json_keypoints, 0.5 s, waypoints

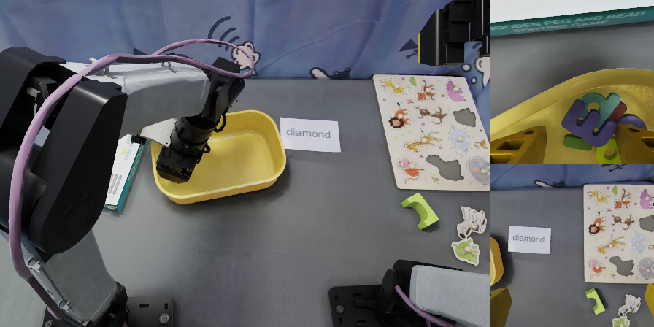R 273 -272 310, 47 0 -88, -1 -100 0, 94. L 278 130 30, 8 34 -94, 96 -29 -2, 49. Camera -25 33 625, 44 -5 -90, -5 -100 3
{"right": {"points": [217.1, -272.0, 416.0, 273.9, -215.0, 310.2, 272.6, -329.4, 309.7]}, "left": {"points": [268.7, 89.7, 142.2, 311.2, 120.1, 28.8, 244.8, 140.1, 30.5]}}

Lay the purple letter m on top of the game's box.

{"left": {"points": [271.3, 88.1, 135.3, 315.6, 117.8, 22.4, 250.2, 137.4, 22.6]}}
